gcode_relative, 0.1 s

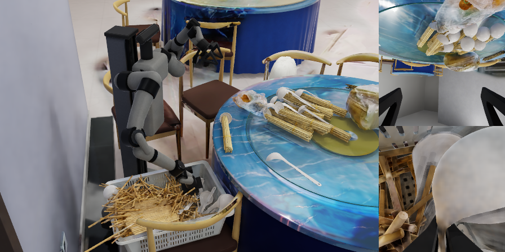R 306 -180 -247, 15 29 -95, 85 45 27, 6. L 272 253 309, 79 -2 -61, 0 100 -3, 89. Camera 767 -1506 1136, -29 77 -56, 94 35 0

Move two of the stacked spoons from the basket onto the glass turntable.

T1 G91 G1 X-0.8 Y0.5 Z3.7 A1.4 B0.5 C-1.1 S0.0
